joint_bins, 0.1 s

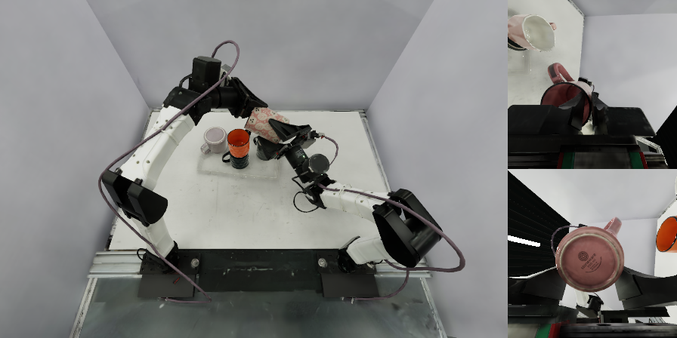R joints 35 84 36 65 3 101, 338 -31 336, 80 52 30, 14 33 -93, 81. L joints -26 106 116 -40 29 -69, 395 -10 383, 48 -76 -43, 14 -42 90, 12. Camera -112 12 858, 51 0 -86, 0 -100 0

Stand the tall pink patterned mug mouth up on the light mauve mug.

128 128 128 128 129 128 195 128 128 127 129 128 128 1
